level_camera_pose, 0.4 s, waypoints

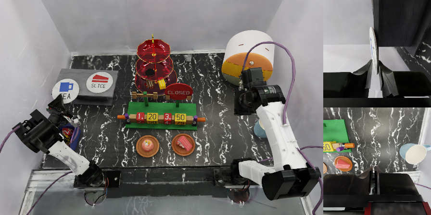R 293 738 412, 4 89 45, 100 0 -9, 5. L -491 808 529, 33 1 94, 0 100 -1, 13. Camera 940, -2 86 51, 100 2 0
R573685353504589545600500491005 L377702382533501594500600499013

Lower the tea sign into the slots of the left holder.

R573685353505589545600500491004 L377702382533501594501600498000
